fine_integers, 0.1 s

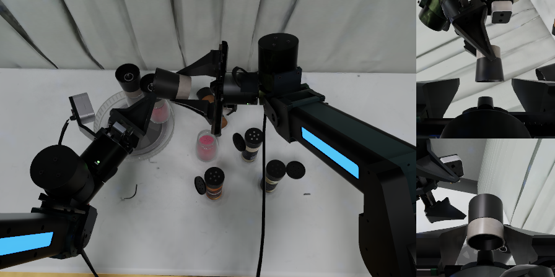R 487 67 236, 11 98 -17, 97 -7 23, 51. L 438 118 247, 85 -53 3, 24 34 -91, 79. Camera 149 1 719, 44 2 -90, 3 -100 -1
48677,6719,23639,-12969,-14767,-13528,5064,43795,11761,24732,-5009,16343,-13177,7917

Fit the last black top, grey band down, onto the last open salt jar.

48592,6836,23805,-12898,-14776,-13524,3193,43775,11773,24714,-5020,16349,-13191,8010
